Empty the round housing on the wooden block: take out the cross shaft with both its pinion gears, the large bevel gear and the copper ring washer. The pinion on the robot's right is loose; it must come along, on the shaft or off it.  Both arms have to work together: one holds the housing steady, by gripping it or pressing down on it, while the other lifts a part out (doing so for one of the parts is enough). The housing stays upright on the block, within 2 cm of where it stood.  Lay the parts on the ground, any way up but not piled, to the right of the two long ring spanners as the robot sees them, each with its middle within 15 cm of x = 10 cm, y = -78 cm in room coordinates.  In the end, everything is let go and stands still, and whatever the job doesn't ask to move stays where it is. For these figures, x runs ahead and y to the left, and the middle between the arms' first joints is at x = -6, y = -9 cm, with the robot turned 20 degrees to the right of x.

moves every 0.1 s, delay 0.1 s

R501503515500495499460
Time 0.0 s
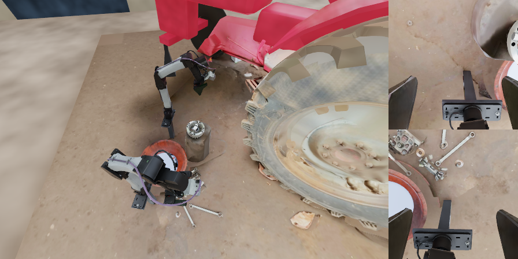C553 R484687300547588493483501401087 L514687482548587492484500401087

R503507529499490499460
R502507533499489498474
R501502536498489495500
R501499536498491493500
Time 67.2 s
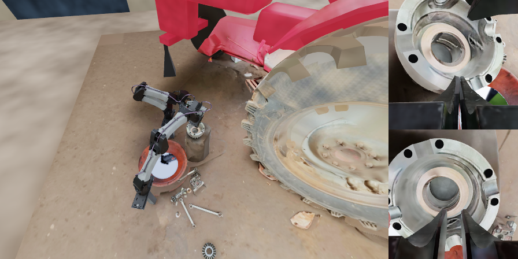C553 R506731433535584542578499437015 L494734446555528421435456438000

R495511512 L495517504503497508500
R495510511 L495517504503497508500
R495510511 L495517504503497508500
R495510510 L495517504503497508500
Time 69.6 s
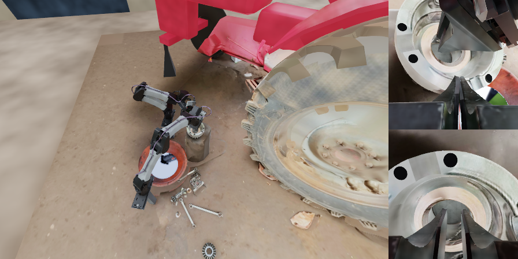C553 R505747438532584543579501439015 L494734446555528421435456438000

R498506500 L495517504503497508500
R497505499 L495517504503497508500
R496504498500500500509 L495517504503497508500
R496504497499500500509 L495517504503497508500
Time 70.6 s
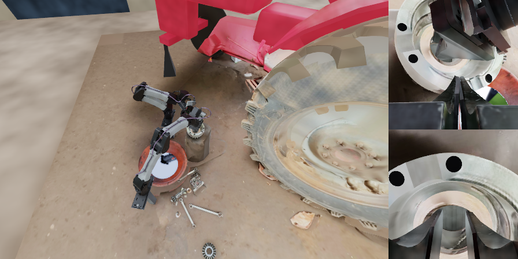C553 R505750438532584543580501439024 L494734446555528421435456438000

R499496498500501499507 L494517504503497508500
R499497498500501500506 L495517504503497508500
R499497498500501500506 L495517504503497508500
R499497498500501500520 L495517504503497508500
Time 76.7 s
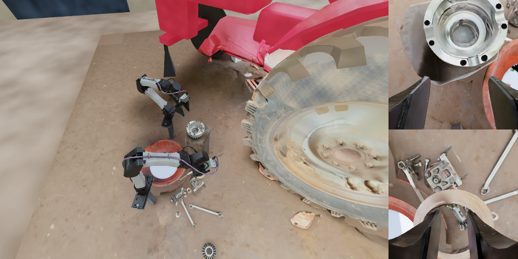C553 R512741343552585508514500401027 L487714451567556452442499419060

R502514466500509498519 L503480503497496496500
R501515468500508498519 L503479501496496495500
R502515467500508497519 L502481500496497496500
R500519459500510498519 L501489500497498498500
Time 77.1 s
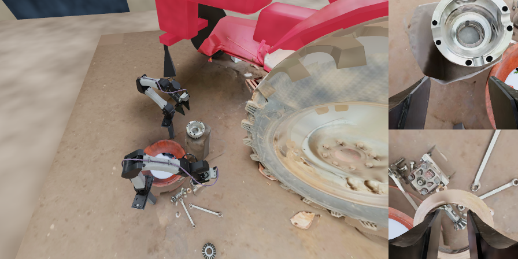C553 R511746330552585501501500400027 L488711452570554454445500416060

R500516467500508498519 L500494500
R501516469500507498519 L500498500
R500519469500507498519
R498524462500509498519
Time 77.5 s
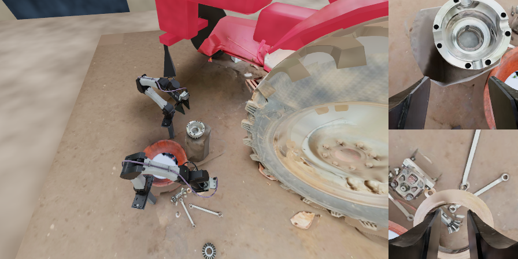C553 R511749318553584495491500400027 L488710452571553454446499416060

R497523469500508499519
R497525471500507500519
R497529471500507500519
R495535464500509501519
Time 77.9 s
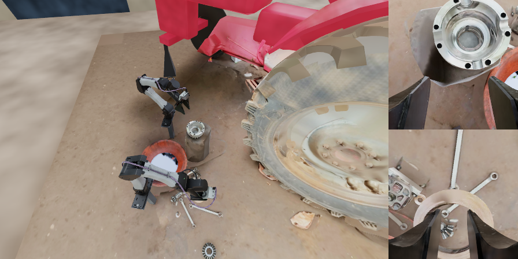C553 R510752308555583489480500402027 L488710452571553454446499416060

R493535471501507502519
R493535473501506502519
R493535472501506501519
R492539466501508501518
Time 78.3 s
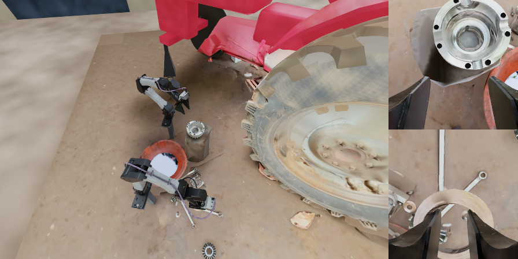C553 R508758298553583484472499404027 L488710452571553454446499416060

R491535473501507502519
R491536475501506502519
R491536475501506501518
R488541469501508501518
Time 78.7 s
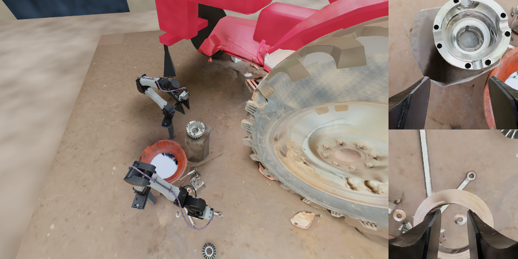C553 R506764288551583479463499407027 L488710452571553454446499416060

R487538476501506502518
R488538478501506501518
R489538477501506500518
R486543472501508501518
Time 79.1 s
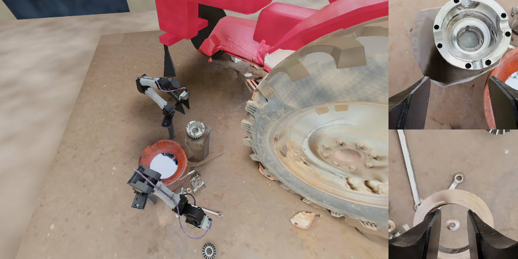C553 R504772279549583474455499411027 L488710452571553454446499416060

R485538478501506501518
R485538480501506501518
R486539480501506500518
R483545475501507501518
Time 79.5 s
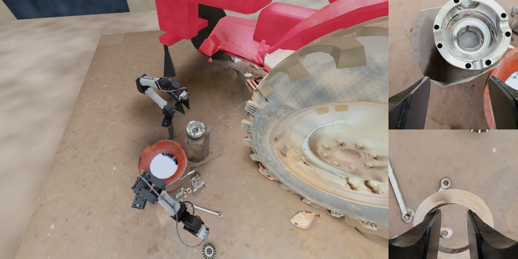C553 R500781269546583469446499416027 L488710452571553454446499416060

R484539482502506501518
R486537482501505500518
R490536480500505499518
R488542475500507499518
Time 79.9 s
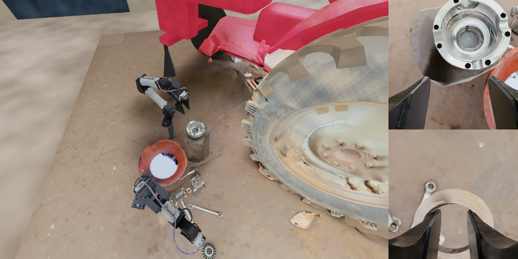C553 R495790263543584467440499420027 L488710452571553454446499416060

R489537480501506500518
R490536481500505499518
R492537480499505498518
R490544477500506499518
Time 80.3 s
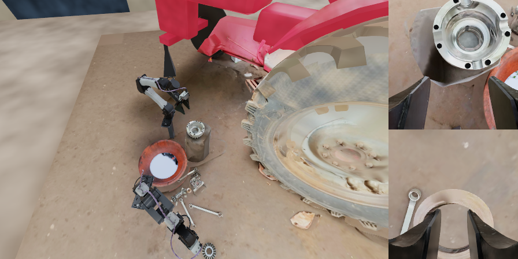C553 R492799255540584463434499425027 L488710452571553454446499416060

R488539484501505500518
R488540486501505500518
R490542487500504499518
R489549485500505499518
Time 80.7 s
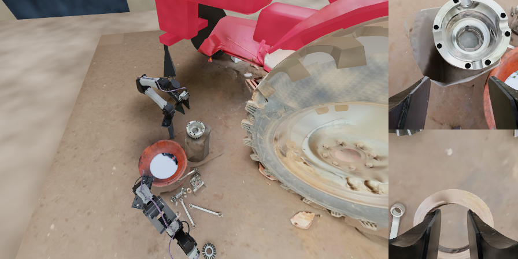C553 R490809249538584461429499429027 L488710452571553454446499416060

R486554489501505500518
R486551493501504500518
R489543496501503500518
R491537499500502500518
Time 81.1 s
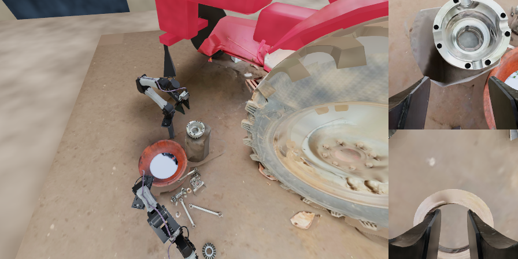C553 R488821245536584460426499432027 L488710452571553454446499416060

R492533501500501500518
R492532504501501500518
R490529506501501501518
R489527507502501501518
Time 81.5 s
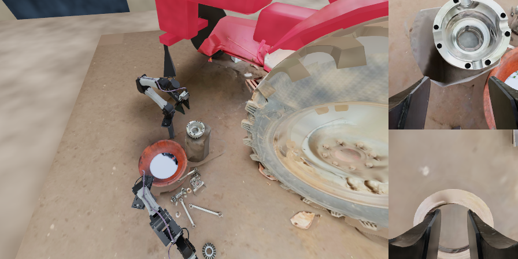C553 R488827243536583458426499433027 L488710452571553454446499416060

R488526507502501501518
R488525507502501501518
R488526509502501501518
R488525510502501501518
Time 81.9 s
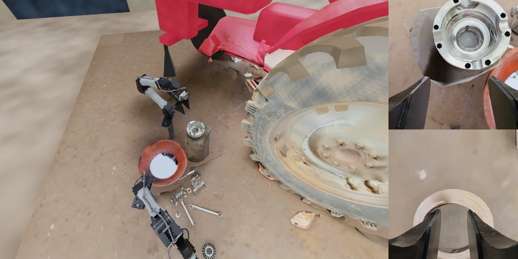C553 R488830242536583458426499433027 L488710452571553454446499416060

R488524510502500501518
R488523510502500501518
R489521509502500501488
R489519509502500501488
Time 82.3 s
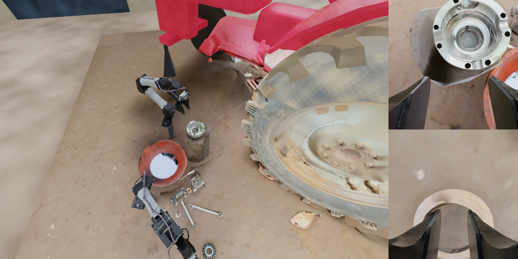C553 R488832242536583458426499433027 L488710452571553454446499416060

R488518509502500501490
R488518510
R487518511503500502500
R500500500500500500500
